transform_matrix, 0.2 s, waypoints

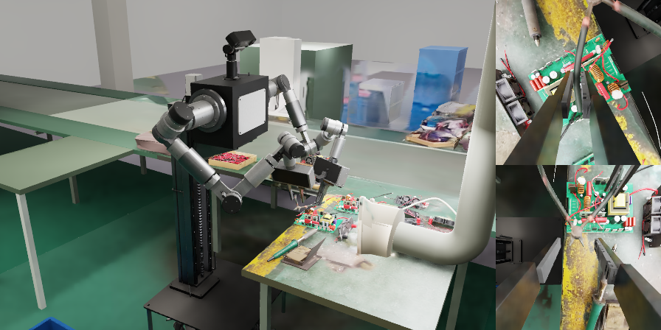R 363 22 139, 1 42 -91, 100 -2 0, 39. L 420 116 98, -18 -30 -94, -87 50 0, 9. Base. Camera 948 -1444 851, -45 82 -34, 88 48 0
right matrix: 0.022 1.000 0.009 0.363 0.906 -0.024 0.423 0.022 0.423 -0.001 -0.906 0.139; gripper: 0.039
left matrix: -0.463 -0.869 -0.176 0.420 -0.814 0.495 -0.303 0.116 0.350 0.003 -0.937 0.098; gripper: 0.009
base: 0.000 0.000 0.000

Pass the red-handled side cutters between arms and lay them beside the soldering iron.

right matrix: 0.035 0.999 0.022 0.362 0.905 -0.041 0.423 0.033 0.424 0.005 -0.906 0.116
left matrix: -0.464 -0.868 -0.176 0.420 -0.814 0.496 -0.303 0.116 0.350 0.003 -0.937 0.098; gripper: 0.000
